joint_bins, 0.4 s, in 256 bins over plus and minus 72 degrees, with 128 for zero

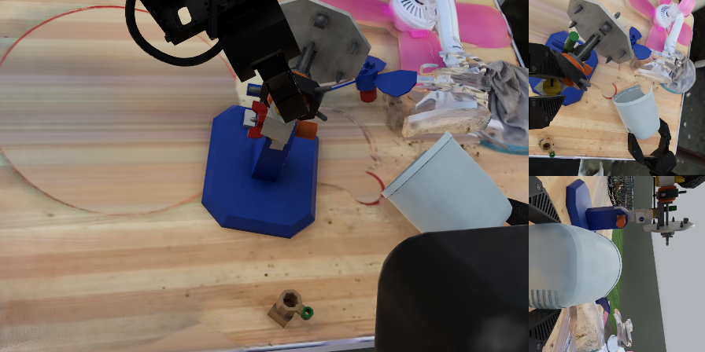R joints 30 -24 -16 -89 -32 -24 54, 379 -313 50, 79 61 -7, 61 -79 -3, 95. L joints 58 145 73 -107 96 54 -17, 425 -21 267, 11 -46 -88, -98 -20 -2, 20. Camera 4 201 850, 48 -26 -84, -16 -96 21

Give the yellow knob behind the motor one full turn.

128 128 128 128 128 128 128 200 129 134 123 135 92 109 87 105
